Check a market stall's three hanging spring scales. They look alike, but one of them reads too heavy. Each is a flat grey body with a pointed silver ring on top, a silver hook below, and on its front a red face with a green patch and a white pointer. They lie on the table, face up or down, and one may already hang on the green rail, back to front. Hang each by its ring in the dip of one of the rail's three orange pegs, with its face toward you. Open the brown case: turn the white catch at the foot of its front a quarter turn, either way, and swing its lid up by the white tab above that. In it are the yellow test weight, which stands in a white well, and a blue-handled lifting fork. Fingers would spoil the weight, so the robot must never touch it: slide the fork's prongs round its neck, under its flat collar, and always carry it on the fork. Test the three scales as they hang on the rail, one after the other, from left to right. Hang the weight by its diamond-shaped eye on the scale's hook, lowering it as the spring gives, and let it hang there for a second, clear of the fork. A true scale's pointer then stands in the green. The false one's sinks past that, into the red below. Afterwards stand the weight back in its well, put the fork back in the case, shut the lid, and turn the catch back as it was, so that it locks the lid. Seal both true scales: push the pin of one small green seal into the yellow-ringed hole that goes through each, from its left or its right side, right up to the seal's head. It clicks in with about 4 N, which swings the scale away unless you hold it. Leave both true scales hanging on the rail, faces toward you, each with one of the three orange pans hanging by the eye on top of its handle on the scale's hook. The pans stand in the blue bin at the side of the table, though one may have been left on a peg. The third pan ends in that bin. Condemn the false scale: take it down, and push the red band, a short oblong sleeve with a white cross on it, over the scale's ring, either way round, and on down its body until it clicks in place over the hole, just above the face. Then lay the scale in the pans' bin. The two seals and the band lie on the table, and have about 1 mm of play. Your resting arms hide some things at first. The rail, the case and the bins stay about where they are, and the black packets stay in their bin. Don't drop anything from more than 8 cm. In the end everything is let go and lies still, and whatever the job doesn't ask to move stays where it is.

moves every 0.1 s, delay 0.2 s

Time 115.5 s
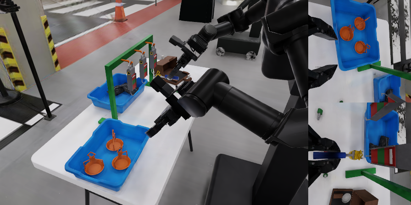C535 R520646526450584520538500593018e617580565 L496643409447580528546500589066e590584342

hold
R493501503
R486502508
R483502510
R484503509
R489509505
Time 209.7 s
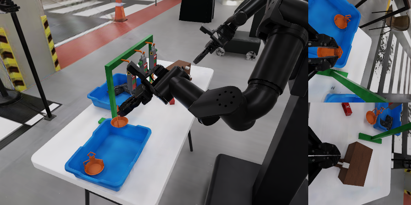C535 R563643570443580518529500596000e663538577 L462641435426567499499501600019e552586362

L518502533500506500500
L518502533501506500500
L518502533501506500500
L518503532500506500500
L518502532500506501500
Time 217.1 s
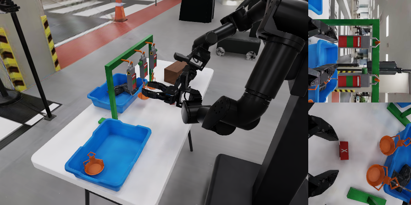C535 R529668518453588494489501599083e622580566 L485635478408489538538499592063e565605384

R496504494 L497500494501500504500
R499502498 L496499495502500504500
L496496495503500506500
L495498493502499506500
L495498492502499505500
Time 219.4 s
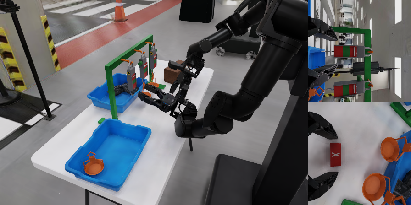C535 R523678516453588494488500599086e615584560 L482634471412469536538500592064e566607396

R498505497
R499505498
R499505498
R500503498499500500464
R500502497499500500464
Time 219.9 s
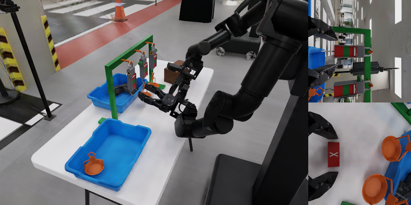C535 R522680516453588494488500599086e614585559 L482634471412469536538500592064e566607396

R501501498500500500471
R501501498500500499487
R501501498500500499487
R501501498499500500487
R501501499
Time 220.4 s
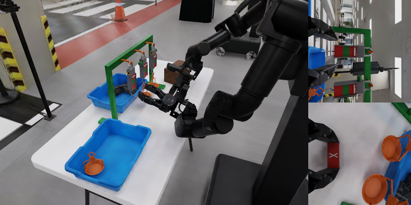C535 R522680516453588494488500599064e613585558 L482634471412469536538500592064e566607396

hold
hold
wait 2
L491497503
L483494505
L483492505
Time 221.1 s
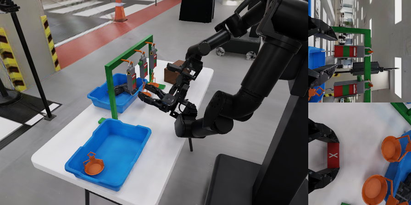C535 R522680516453588494488501599064e613585558 L481634472412469537538500592064e565607397

L487494504
L489496504499499500500
L490497503
L492497503
L493498502
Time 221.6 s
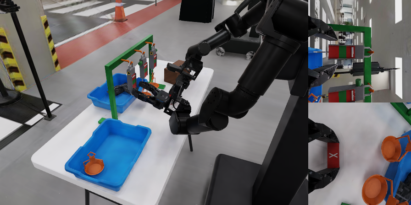C535 R522680516453588494488501599064e613585558 L474631474412469536538500593064e563606399

L493498501
L494498501
L495499501
L496499501
L497499500500500500466
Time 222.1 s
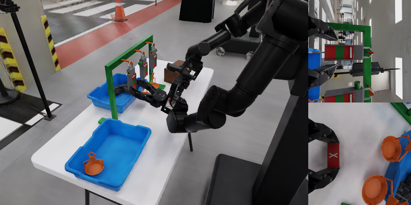C535 R522680516453588494488501599064e613585558 L471630475412469536538500593064e561605401

L498500500500500500466
L499500500500499500475
L500500500500499500488
L500500500500500500487
L500500500500500500487
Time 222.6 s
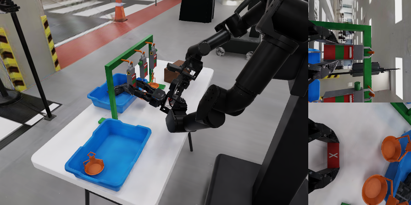C535 R522680516453588494488501599064e613585558 L470629475412469536537501593044e561605402

hold
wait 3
R500485499 L501497499
R500470499499499501490 L503493498
R492460499498499503490 L504491499
R486459499493499507490 L512492498
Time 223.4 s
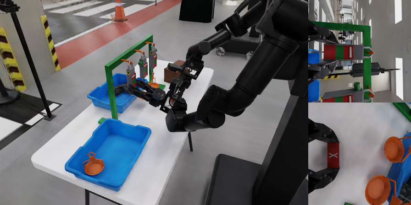C535 R525677515455589492487502599064e615584560 L470628474412469535537501593044e561605399

R485462496488498510490 L518493495
R486466497485499511490 L525498494501503498490
R487468494484499512490 L530500495501505497490
R489469495484498512490 L529504499502510495490
R489469495484498511490 L526505504503514493490
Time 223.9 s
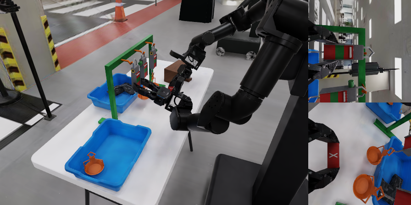C535 R520661512444578472483522596064e623579567 L479625472412470537539500592044e562604387

R488469496485499511490 L523505506504515492490
R488469496485498512490e516502500 L524504508504516491490
R489471496484498511490e514505499 L524505509504517491490
R489471498484499511490 L524504508504517491490
R489470498484499511490 L524504508504517491490
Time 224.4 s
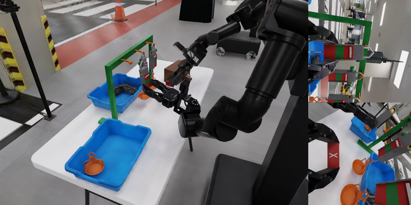C535 R518648508435557450473544586064e631578569 L489628474420479556559488580044e563601377

R489471498484499511490 L523503508504517491490
R488471498484499511490 L522503508504517492490
R489470496484499511490 L523503508504517492490e500493487
R489470497484499511490 L522503508504517491490e501494488
R489471497484498511490 L521503506504516491490
